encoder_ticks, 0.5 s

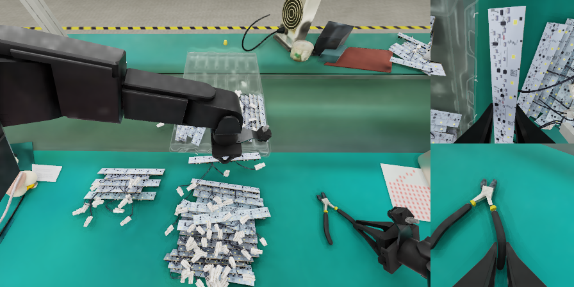R joints 46 33 -19 -108 -26 34 21, 282 -330 21, 59 37 -72, 51 -86 -2, 11. L joints 70 -17 -106 95 73 -3 -71, 446 8 76, -11 0 -99, -99 -8 11, 24. Torso joints 59. Base. Camera 217 26 544, 50 1 -87, 1 -100 -1
2572,2427,1838,818,1755,2430,2290,11,2842,1854,841,3125,2880,2009,1238,24,59,0,0,2048

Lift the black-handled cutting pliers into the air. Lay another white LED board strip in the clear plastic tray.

2553,2514,1840,745,1669,2463,2383,0,2813,1848,930,3004,2965,2251,1234,20,59,0,0,2048
